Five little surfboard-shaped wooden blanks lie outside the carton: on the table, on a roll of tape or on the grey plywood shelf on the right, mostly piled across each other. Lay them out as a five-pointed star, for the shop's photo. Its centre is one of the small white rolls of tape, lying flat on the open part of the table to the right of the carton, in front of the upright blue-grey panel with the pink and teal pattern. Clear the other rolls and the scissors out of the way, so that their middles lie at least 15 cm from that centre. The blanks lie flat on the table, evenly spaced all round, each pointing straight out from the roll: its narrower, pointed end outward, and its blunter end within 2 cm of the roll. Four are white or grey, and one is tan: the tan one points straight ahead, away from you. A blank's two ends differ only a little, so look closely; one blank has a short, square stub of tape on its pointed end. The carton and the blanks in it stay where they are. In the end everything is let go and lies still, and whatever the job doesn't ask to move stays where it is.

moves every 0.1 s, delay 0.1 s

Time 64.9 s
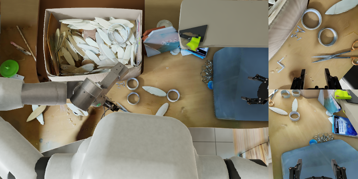C575 R601718309439571535533482593069e627630218 L476742299523597507576487436045e387652284

L486499499
L486499500
L486499500
L486499500
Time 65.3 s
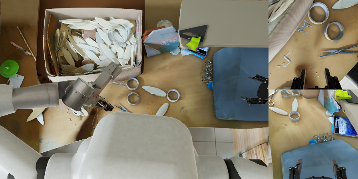C575 R601718309439571535533482593069e627630218 L470742299523597507576487437045e382652278

L486499500499500500500
L485499500
L484499501
L485499500
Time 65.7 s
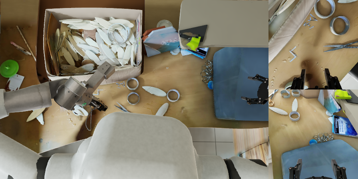C575 R601718309439571535533482593069e627630218 L465742299523597506576486436045e378651272

L486499499
L486499499
L485499499
L485499499
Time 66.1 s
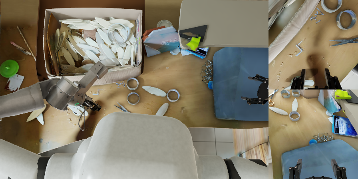C575 R601718309439571535533482593069e627630218 L459742299523597506576486436045e375650265

L486499499
L486500499
L486500499
L485499499
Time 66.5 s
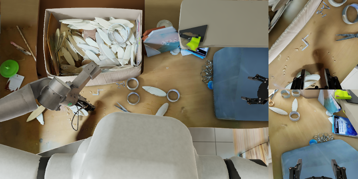C575 R601718309439571535533482593069e627630218 L453742298523597506576486436045e373648258

L485499499
L486500499
L486500499
L485500499
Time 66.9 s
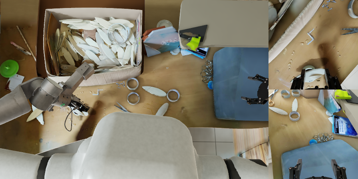C575 R601718309439571535533482593069e627630218 L447742298523597506576486436045e371647252

L484500499501500501500
L484500499
L486500498
L486500498
